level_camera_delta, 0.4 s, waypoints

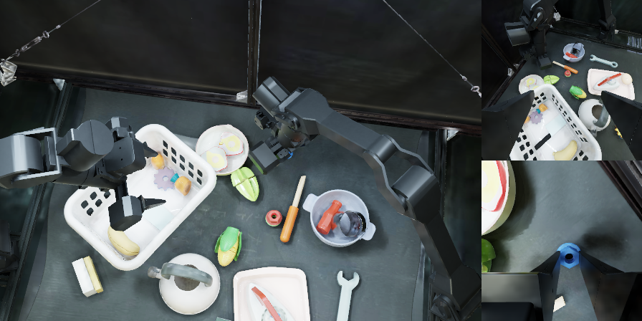R 98 1336 582, -9 99 11, 79 0 62, 20. L -149 1066 410, 74 66 14, 20 -2 -98, 86. Camera 1360, 0 92 38, 100 0 0

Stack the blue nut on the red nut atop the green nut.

R496457475500489501495 L500500500
